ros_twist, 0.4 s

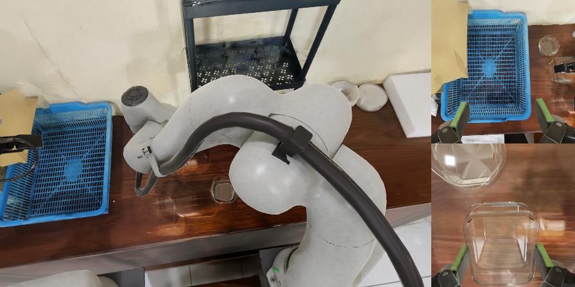R 423 86 82, -1 1 -100, 5 -100 -1, 89. L 348 360 384, 46 -1 -89, 1 -100 2, 91. Camera -15 -50 978, 45 -7 -89, -14 -99 0

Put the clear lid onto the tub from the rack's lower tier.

right_twist: {linear: {x: -0.003, y: 0.001, z: -0.001}, angular: {x: 0.00, y: 0.00, z: 0.00}}
right_gripper: {position: 0.069}
left_twist: {linear: {x: 0.000, y: 0.000, z: 0.000}, angular: {x: 0.00, y: 0.00, z: 0.00}}
left_gripper: {position: 0.091}
